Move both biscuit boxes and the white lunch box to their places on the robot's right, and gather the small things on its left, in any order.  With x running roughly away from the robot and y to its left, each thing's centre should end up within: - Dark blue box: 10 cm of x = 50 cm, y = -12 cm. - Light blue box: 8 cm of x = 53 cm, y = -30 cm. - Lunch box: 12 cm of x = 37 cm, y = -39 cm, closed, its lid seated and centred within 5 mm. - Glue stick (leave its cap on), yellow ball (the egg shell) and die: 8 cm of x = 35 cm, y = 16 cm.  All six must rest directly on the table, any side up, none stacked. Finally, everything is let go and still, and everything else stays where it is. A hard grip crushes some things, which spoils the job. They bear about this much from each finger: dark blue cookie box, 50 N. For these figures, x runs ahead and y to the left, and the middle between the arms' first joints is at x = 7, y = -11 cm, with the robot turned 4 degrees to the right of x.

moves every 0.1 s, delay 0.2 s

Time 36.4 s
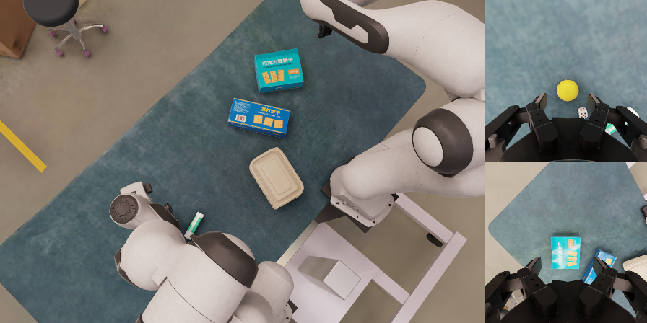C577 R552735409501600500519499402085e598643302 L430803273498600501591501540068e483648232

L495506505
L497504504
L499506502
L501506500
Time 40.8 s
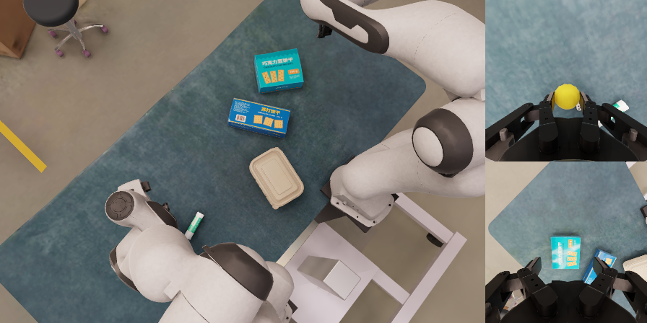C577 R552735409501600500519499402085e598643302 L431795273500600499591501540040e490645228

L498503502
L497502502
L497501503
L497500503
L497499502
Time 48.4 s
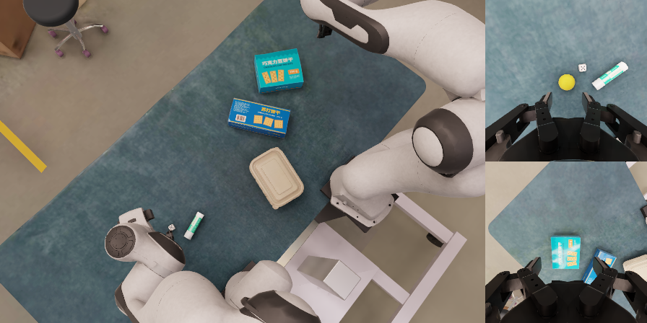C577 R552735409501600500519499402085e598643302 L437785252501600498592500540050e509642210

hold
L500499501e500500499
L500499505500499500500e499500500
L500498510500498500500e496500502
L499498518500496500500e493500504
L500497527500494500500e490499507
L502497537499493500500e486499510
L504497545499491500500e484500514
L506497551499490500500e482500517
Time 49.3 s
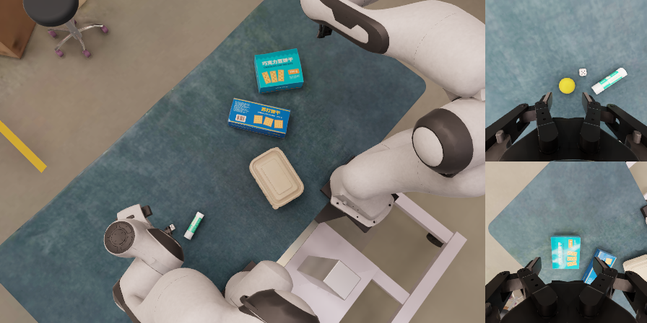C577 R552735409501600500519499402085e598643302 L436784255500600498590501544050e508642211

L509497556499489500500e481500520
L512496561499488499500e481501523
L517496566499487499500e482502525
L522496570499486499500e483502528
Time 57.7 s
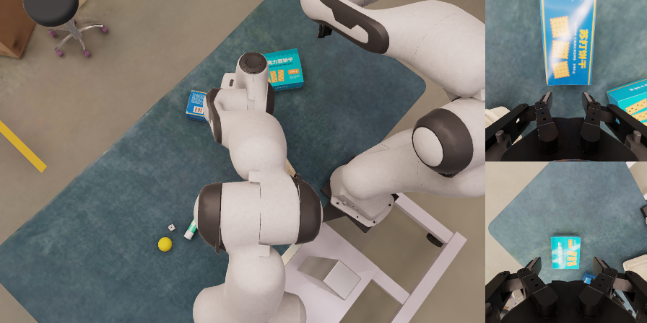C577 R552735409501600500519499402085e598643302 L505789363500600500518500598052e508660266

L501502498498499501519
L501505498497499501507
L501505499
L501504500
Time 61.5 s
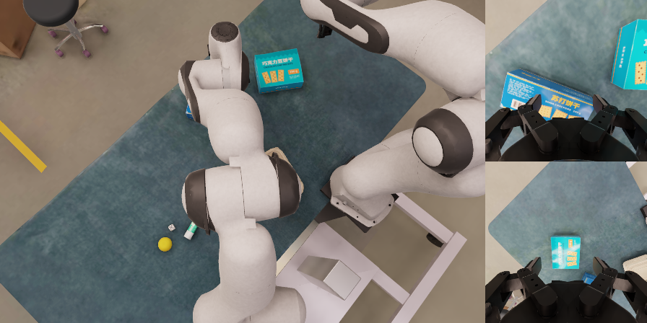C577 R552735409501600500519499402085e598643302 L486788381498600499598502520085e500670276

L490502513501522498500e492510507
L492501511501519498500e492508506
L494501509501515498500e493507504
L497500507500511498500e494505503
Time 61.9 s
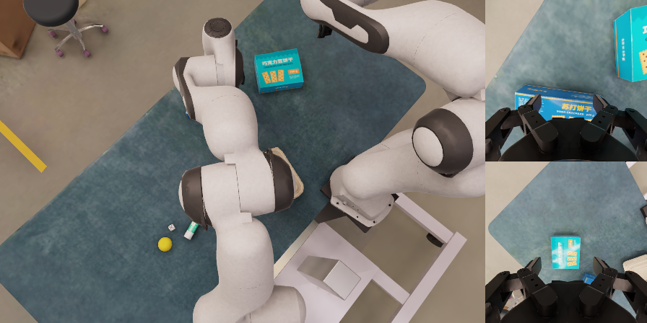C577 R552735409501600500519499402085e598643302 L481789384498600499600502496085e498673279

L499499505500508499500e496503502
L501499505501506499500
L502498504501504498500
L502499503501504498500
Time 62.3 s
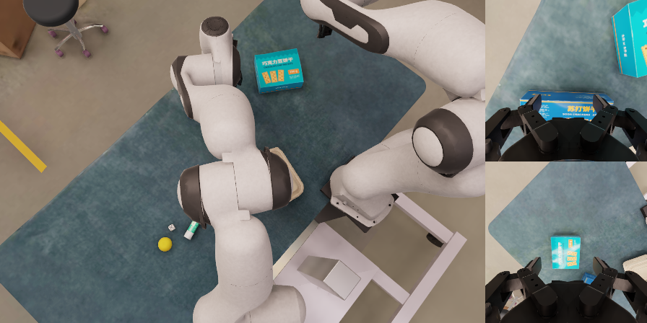C577 R552735409501600500519499402085e598643302 L479789385498600499599502486085e497675280

L501499503501503498500
L500499503501503498500
L500499503
L501500502
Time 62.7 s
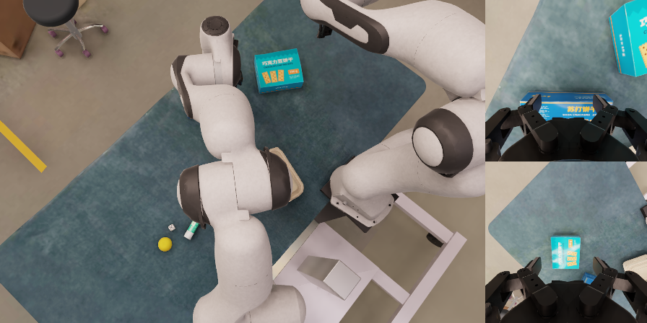C577 R552735409501600500519499402085e598643302 L480789386498600499599501483085e497675280

hold
L502501500
L502501500
hold
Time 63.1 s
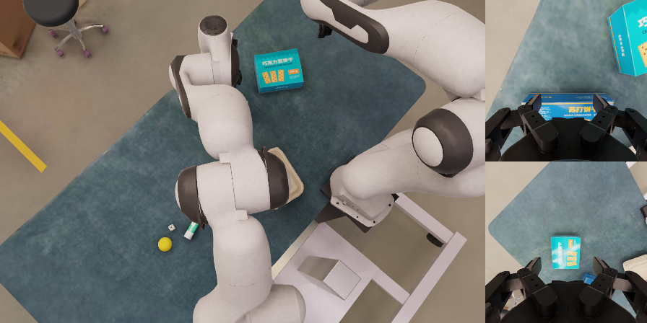C577 R552735409501600500519499402085e598643302 L479789386499600499598501482085e496675280

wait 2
L502514500
L503529500
L503538500
L503541499
L502537499
L501527496
L500518493
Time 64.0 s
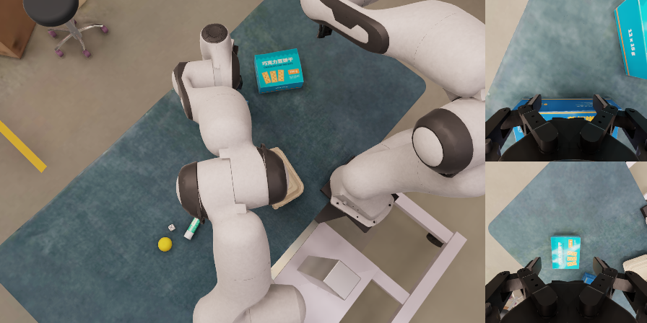C577 R552735409501600500519499402085e598643302 L480799386500600499598500482085e496679282

L499508488
L498502482501502500500
L497498471500505500500
L496496462500508500500
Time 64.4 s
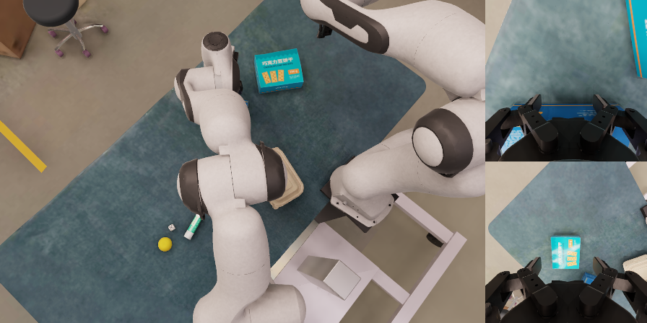C577 R552735409501600500519499402085e598643302 L480806385500600499598500481085e495682284

L495493450500512500500
L494490441500514500500
L493489435499515501500
L489489432499514501500
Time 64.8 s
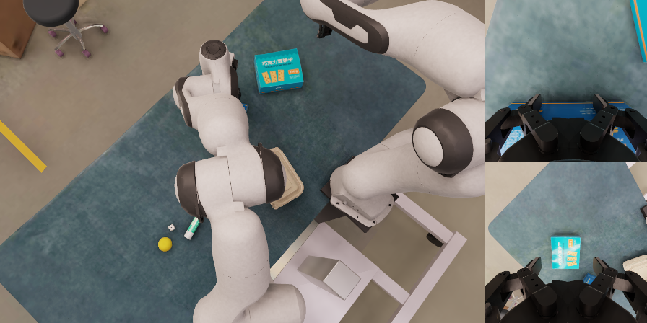C577 R552735409501600500519499402085e598643302 L479808381500600500597500475085e495680283

L487489431499512501500
L486490435499510502500
L487490443500507502500
L489491452500505502500
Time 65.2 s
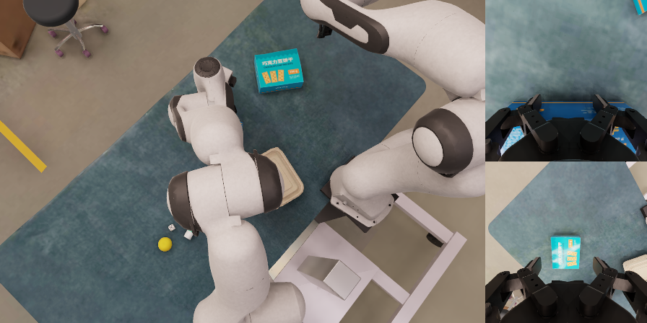C577 R552735409501600500519499402085e598643302 L476807366501600500592499461085e493672276

L496485468500503502500
L502480481
L504467488
L504456489
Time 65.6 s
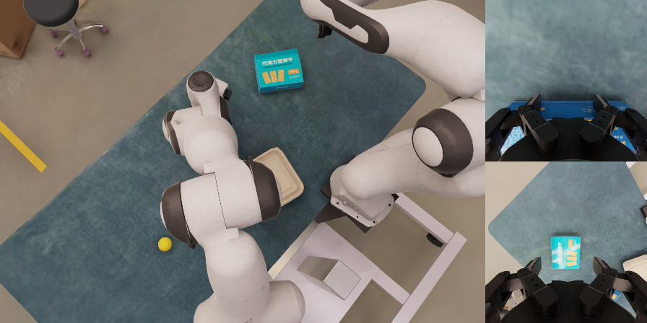C577 R552735409501600500519499402085e598643302 L472806357501600500591499458085e491667271

L503447486
L501442485
L500456483498501502460
L500472482498501502460
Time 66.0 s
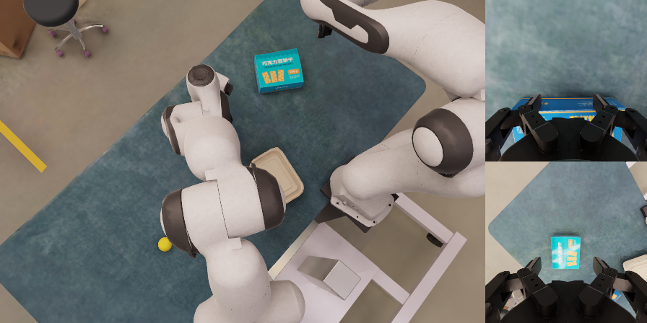C577 R552735409501600500519499402085e598643302 L473799358501600501591500458085e492663268

L501488482498501501460
L501498482498501501471
L501501482498501501486
L501500484
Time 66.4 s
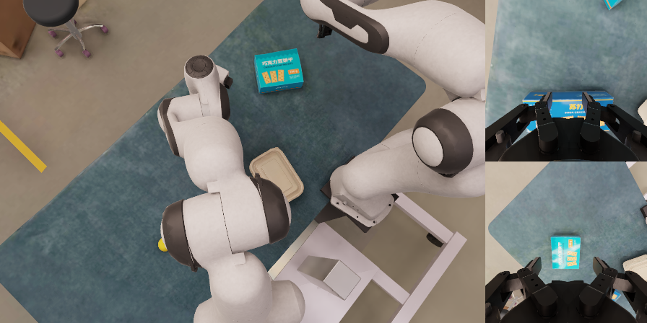C577 R552735409501600500519499402085e598643302 L473787359500600501590500457050e494658262

L500498487
L499495491
L499494495
L499495498
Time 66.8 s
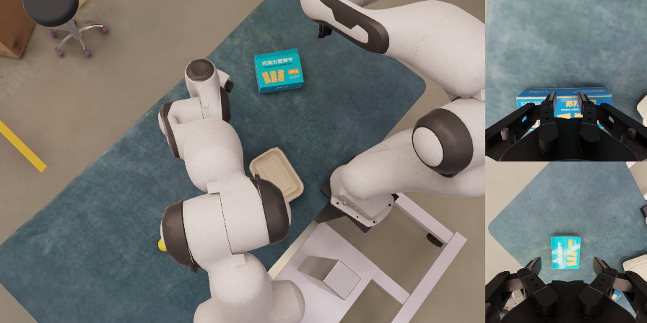C577 R552735409501600500519499402085e598643302 L474789355500600499590499457036e494658262

L500497500
hold
L500503502
L500503502
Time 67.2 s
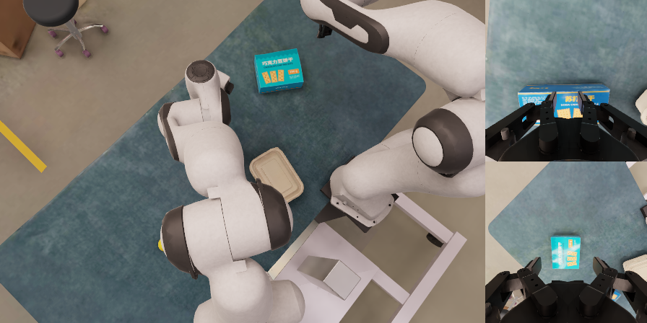C577 R552735409501600500519499402085e598643302 L474787354500600500590500456036e494657260

L500503502
L500503502
L499503503
L499503503
L499503503
L499503502
L500503502
L500502502
L500501502
L500500502
L500499502
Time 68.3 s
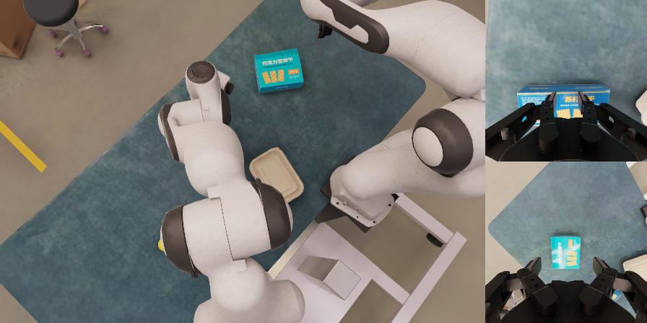C577 R552735409501600500519499402085e598643302 L474788354500600500590500456036e494657260

L500499502
L500499502
L500499502
L500499502
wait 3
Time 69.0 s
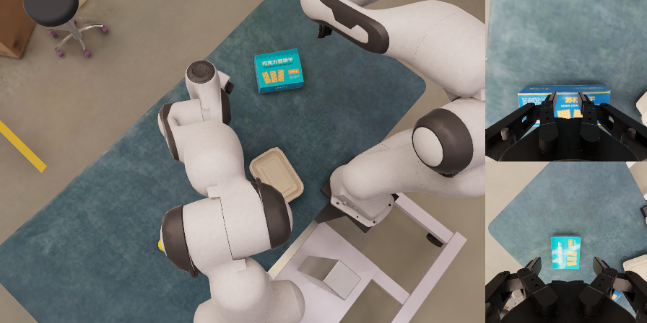C577 R552735409501600500519499402085e598643302 L474787354499600500590501457036e494657260

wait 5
L503499498e502499499
L511498496500497500500e505497496
L523496492500494500500e510493491
L537493486501491499500e515488485
L551490477501488499500e521483476
L562486466502485498500e525477466
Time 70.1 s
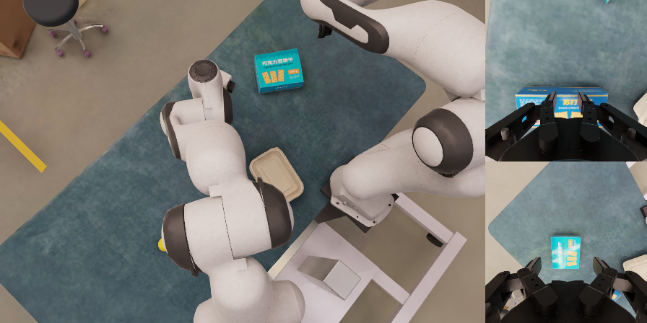C577 R552735409501600500519499402085e598643302 L476788355499600500592500460036e495657260

L569481455503482498500e527473454
L573479445504479497500e527470444
L573479436504477496500e524469437
L570480428504475495500e520471431
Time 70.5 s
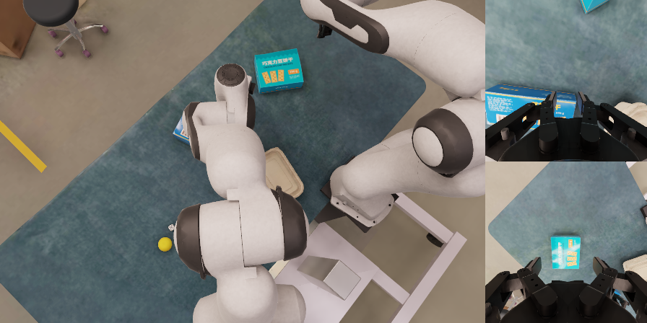C577 R552735409501600500519499402085e598643302 L495787350500600499597500474036e501654256

L565483421504473494500e514473427
L560486416504473494500e507476425
L553489413503472493500e500480424
L546492412503473493500e493484424
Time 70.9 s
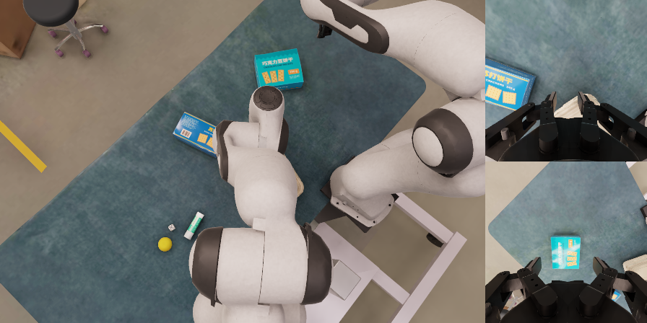C577 R552735409501600500519499402085e598643302 L518783335502600501600498498036e509648243

L538494413502473492500e487488427
L531497415502474492500e481491430
L523498420501476492500e476495435
L517500426501478493500e473498441
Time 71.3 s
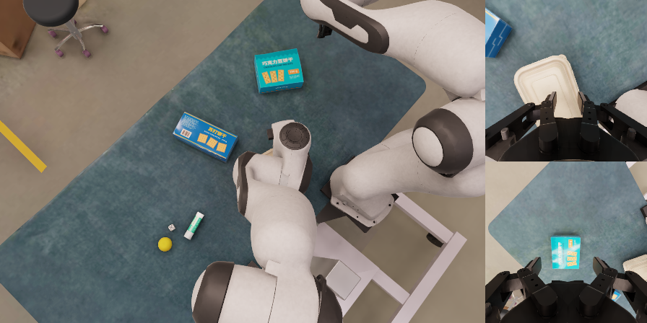C577 R552735409501600500519499402085e598643302 L535783313506600502597494525036e510643228

L511501434501481493500e472500447
L507501444501483493500e472502454
L503501455501487494500e474503462
L500500467501490494500e478503469
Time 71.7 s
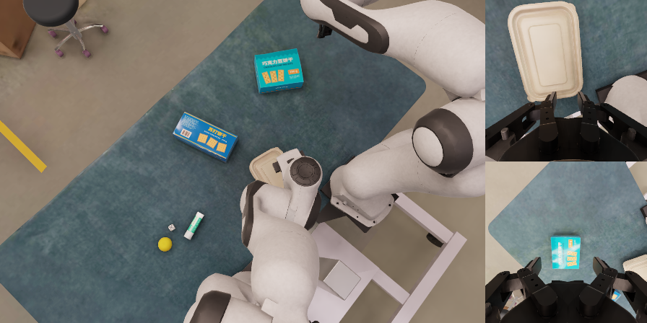C577 R552735409501600500519499402085e598643302 L543784294508600503589491544036e506642216

L498498478502494495500e482503477
L497498486502496496500e484502481
L496498489503498497500e485502484
L495498490503498497500e485502485
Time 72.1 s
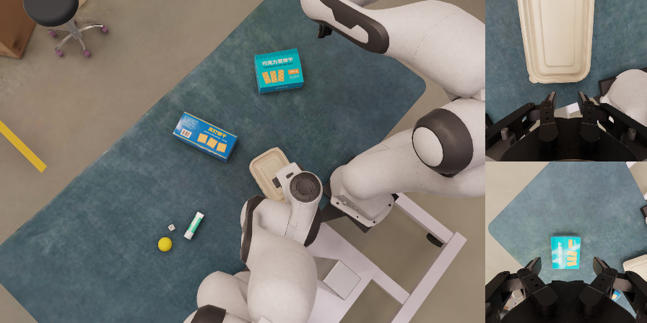C577 R552735409501600500519499402085e598643302 L544785287511599502585490552036e504642210

L495498490503498497500e485502485
L495498490503498497500e485502485
L495498491503499498500e485502486
L496497493503500498500e486502488
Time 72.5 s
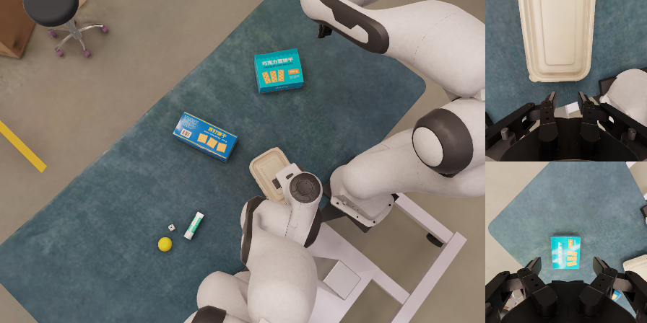C577 R552735409501600500519499402085e598643302 L545785286511599502584490553036e504642210

L496499494e488501492
L496502493e490501496
L494506491e493500501
L493509490e495500505
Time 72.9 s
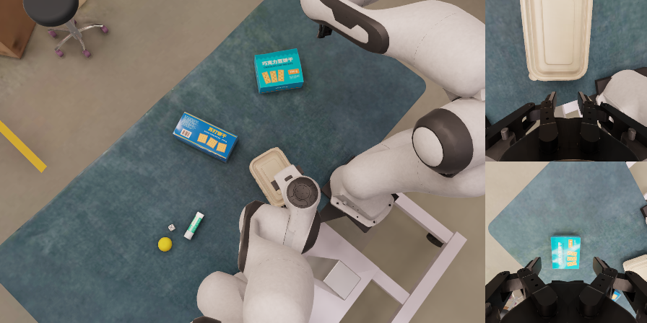C577 R552735409501600500519499402085e598643302 L545782287514599506583485554036e502643206

L494510490e496500506
L494509491e496500506
L495508493e496500506
L496506495e496500506
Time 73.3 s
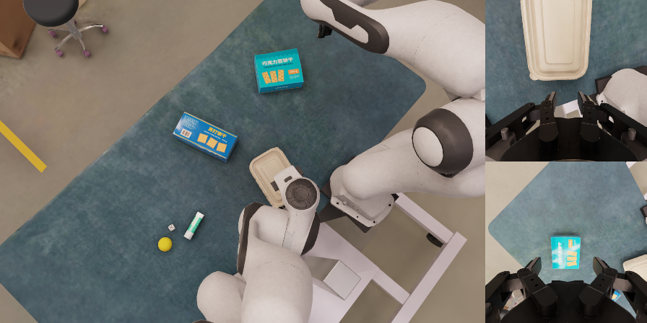C577 R552735409501600500519499402085e598643302 L544782286514599506584485553036e501643205

L497505497e496500506
L498504498e496500506
L499503500e496500506
Le495500506
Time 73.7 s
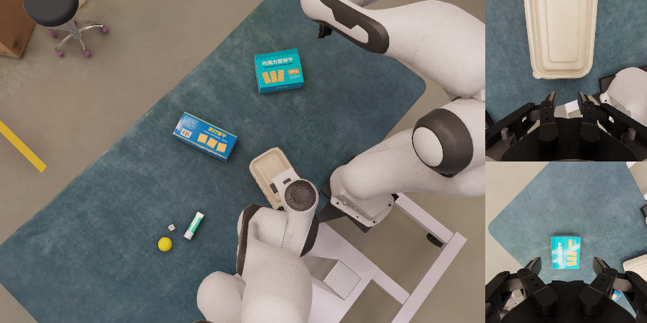C577 R552735409501600500519499402085e598643302 L544784284513599505584486553036e502643205

Le495500505
L501499503e494500503
L502497504e493500502
L503496505e492500500
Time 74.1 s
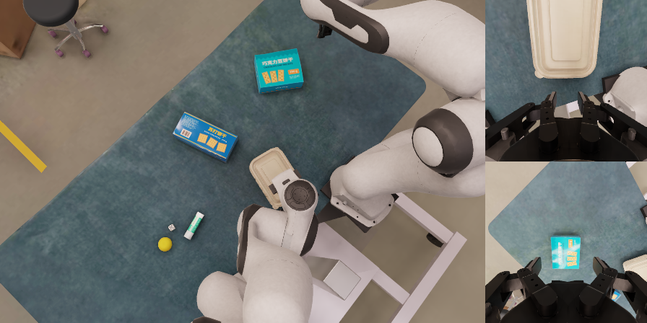C577 R552735409501600500519499402085e598643302 L543785283512599503584488553036e502643206

L503495505e492501500
L503495505e492501500
L501510504501500501500
L499525502500501502500
L498534501499501503500
L498538501499501503500
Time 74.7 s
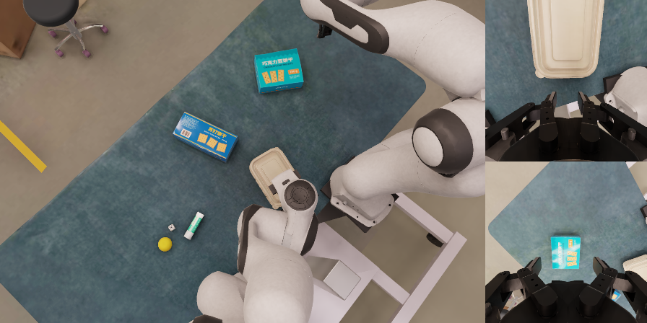C577 R552735409501600500519499402085e598643302 L543786283512599503584488553036e503643208

L501536502
L502526510
L502517519
L501506527502502500500
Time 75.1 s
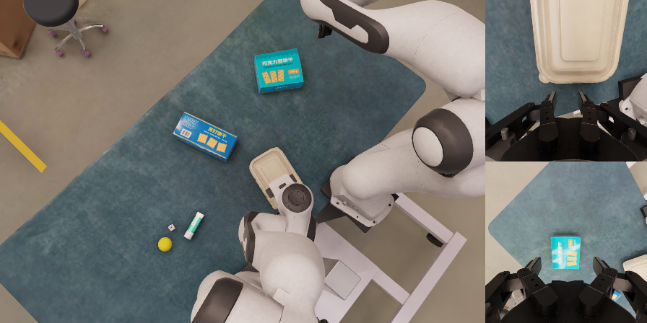C577 R552735409501600500519499402085e598643302 L540797280509600500585492553036e510643221

L501499533502503501500
L496496540501507503500
L488495545500511506500
L481496551500513506500
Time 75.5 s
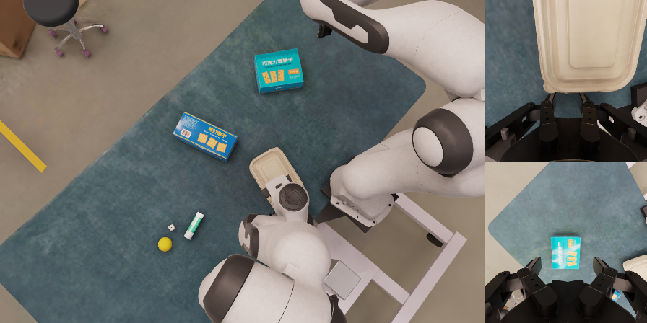C577 R552735409501600500519499402085e598643302 L537801282507600499586494550036e513644229

L476496555500515506500
L476497559501516505500
L476498560501518503500
L476498561501519502500
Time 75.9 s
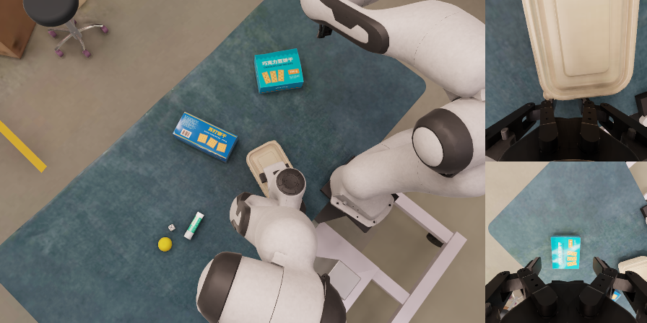C577 R552735409501600500519499402085e598644302 L530801290501600498593499537036e512644232

L477498563501520501500
L478498564501519501500
L480498565501519501500
L484497564501517501500
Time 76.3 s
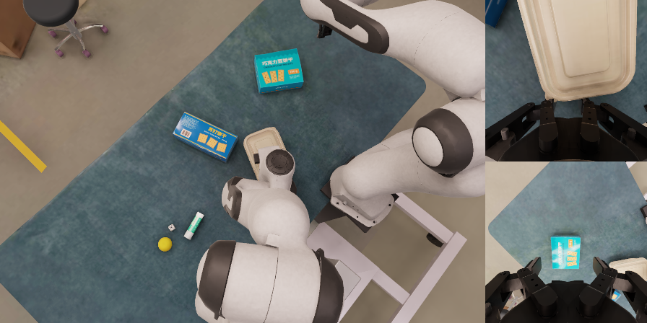C577 R552735409501600500519499402085e598644302 L522801302500600497598501518036e512646239

L488497563501515500500
L494496553501510500500
L498495543501506500500
L502484529
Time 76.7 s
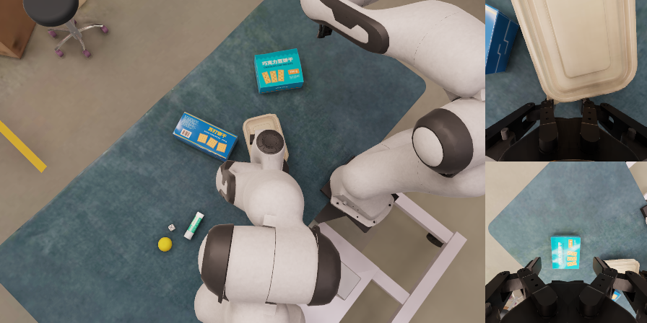C577 R552735409501600500519499402085e598644302 L516802315499600497600501500036e512649246

L503474519
L503451516
L503430515
L502433516504500500540
